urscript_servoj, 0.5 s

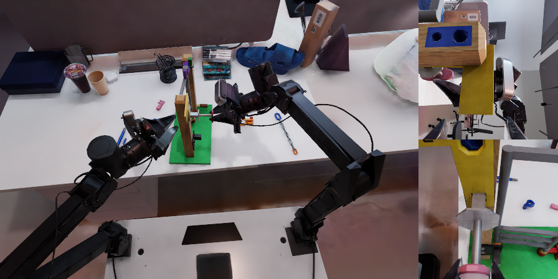R joints 22 88 85 -45 -49 -43, 306 -30 264, 10 87 -49, 99 -10 1, 21. L joints -37 43 41 3 14 -89, 234 85 335, 64 -77 -1, 2 1 100, 44. Camera -145 8 863, 52 -3 -85, -8 -100 -2
servoj([0.3768, 1.5288, 1.4904, -0.7930, -0.8632, -0.7504]) # right
rq_move(195) # right
servoj([-0.6448, 0.7498, 0.7121, 0.0445, 0.2431, -1.5586]) # left
rq_move(126) # left

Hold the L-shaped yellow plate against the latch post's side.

servoj([0.4457, 1.5679, 1.5211, -0.7280, -0.8257, -0.6769]) # right
rq_move(255) # right
rq_move(127) # left
